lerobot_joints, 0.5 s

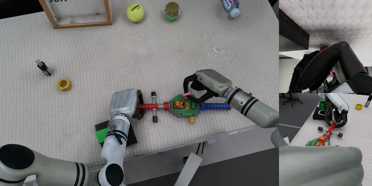R joints 45 -84 -12 -92 -64 65 12, 352 -144 48, -18 84 -52, 97 22 3, 7, tips -13 100 102, -31 110 130, -29 87 77, -41 86 60, -60 81 54. L joints -61 -111 -7 -91 24 71 32, 353 3 11, -13 -73 -67, 99 -17 -1, 20, tips 16 96 109, 41 113 136, 36 84 80, 49 85 63, 64 81 53. Camera 154 62 770, 31 -8 -95, -22 -98 0
{"right_j1.pos": 44.6, "right_j2.pos": -84.1, "right_j3.pos": -11.9, "right_j4.pos": -92.0, "right_j5.pos": -63.6, "right_j6.pos": 65.0, "right_j7.pos": 11.6, "right_grip.pos": 6, "right_thumb_x.pos": -13.4, "right_thumb_y.pos": 100.4, "right_thumb_z.pos": 101.7, "right_index_x.pos": -31.2, "right_index_y.pos": 109.9, "right_index_z.pos": 130.0, "right_middle_x.pos": -28.7, "right_middle_y.pos": 87.0, "right_middle_z.pos": 77.5, "right_ring_x.pos": -40.9, "right_ring_y.pos": 86.0, "right_ring_z.pos": 60.1, "right_little_x.pos": -59.9, "right_little_y.pos": 80.6, "right_little_z.pos": 54.3, "left_j1.pos": -61.0, "left_j2.pos": -111.0, "left_j3.pos": -7.2, "left_j4.pos": -91.1, "left_j5.pos": 23.8, "left_j6.pos": 71.1, "left_j7.pos": 32.4, "left_grip.pos": 19, "left_thumb_x.pos": 15.6, "left_thumb_y.pos": 95.6, "left_thumb_z.pos": 108.7, "left_index_x.pos": 41.0, "left_index_y.pos": 112.7, "left_index_z.pos": 136.5, "left_middle_x.pos": 35.5, "left_middle_y.pos": 84.2, "left_middle_z.pos": 80.4, "left_ring_x.pos": 48.6, "left_ring_y.pos": 85.4, "left_ring_z.pos": 63.4, "left_little_x.pos": 64.1, "left_little_y.pos": 81.1, "left_little_z.pos": 53.1}

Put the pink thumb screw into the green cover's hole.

{"right_j1.pos": 43.9, "right_j2.pos": -86.3, "right_j3.pos": -12.1, "right_j4.pos": -88.8, "right_j5.pos": -64.4, "right_j6.pos": 65.1, "right_j7.pos": 13.1, "right_grip.pos": 0, "right_thumb_x.pos": -13.5, "right_thumb_y.pos": 100.3, "right_thumb_z.pos": 101.9, "right_index_x.pos": -31.2, "right_index_y.pos": 109.9, "right_index_z.pos": 130.0, "right_middle_x.pos": -28.7, "right_middle_y.pos": 87.0, "right_middle_z.pos": 77.5, "right_ring_x.pos": -40.9, "right_ring_y.pos": 86.0, "right_ring_z.pos": 60.1, "right_little_x.pos": -59.8, "right_little_y.pos": 80.6, "right_little_z.pos": 54.3, "left_j1.pos": -61.0, "left_j2.pos": -111.0, "left_j3.pos": -7.2, "left_j4.pos": -91.1, "left_j5.pos": 23.8, "left_j6.pos": 71.2, "left_j7.pos": 32.4, "left_grip.pos": 0, "left_thumb_x.pos": 15.7, "left_thumb_y.pos": 95.4, "left_thumb_z.pos": 109.1, "left_index_x.pos": 40.9, "left_index_y.pos": 112.5, "left_index_z.pos": 136.4, "left_middle_x.pos": 35.5, "left_middle_y.pos": 84.2, "left_middle_z.pos": 80.4, "left_ring_x.pos": 48.6, "left_ring_y.pos": 85.4, "left_ring_z.pos": 63.4, "left_little_x.pos": 64.2, "left_little_y.pos": 81.1, "left_little_z.pos": 53.2}
